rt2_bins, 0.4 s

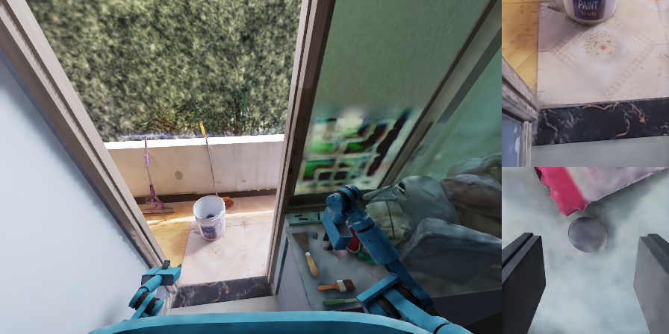R 473 -338 45, 0 0 -100, -100 0 0, 36. L 512 420 -215, 70 1 -71, 0 -100 -2, 72. Base. Camera 57 0 742, 82 -1 -57, -2 -100 -1

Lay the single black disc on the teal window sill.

0 127 128 126 128 128 128 128 128 128 128 128 128 128 0 128 128 128
